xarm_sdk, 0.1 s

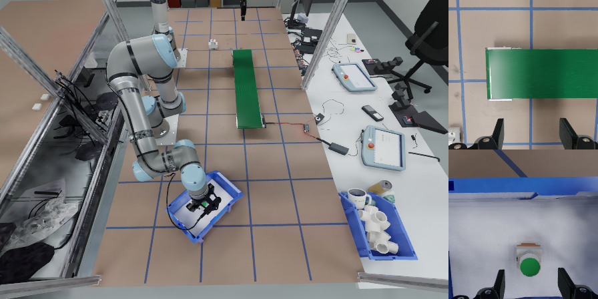R 322 -872 126, 0 1 -100, -71 -71 -1, 59. L 557 259 363, 0 0 -100, 0 -100 0, 61. Camera 426 -1114 1013, 0 51 -86, 100 -1 -1
right.set_servo_cartesian([321.6, -872.5, 125.5, -179.5, 0.2, -45.0])
right.set_gripper_position(568)
left.set_servo_cartesian([557.0, 259.3, 362.5, 179.9, 0.0, -0.2])
left.set_gripper_position(579)

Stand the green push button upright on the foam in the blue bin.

right.set_servo_cartesian([321.6, -872.4, 189.7, -179.6, 0.1, -44.9])
right.set_gripper_position(569)
left.set_servo_cartesian([557.1, 259.3, 362.5, 179.8, 0.1, -0.2])
left.set_gripper_position(578)
